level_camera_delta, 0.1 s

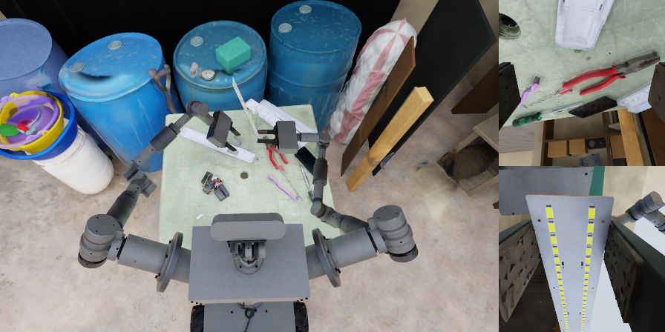R 49 1072 709, -100 -8 -3, 3 1 -100, 38. L -68 1186 755, 57 82 -6, 19 -6 98, 78. Camera 1326, 0 89 46, 100 0 0

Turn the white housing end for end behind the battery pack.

R500500500500500500493 L455566525511511535501
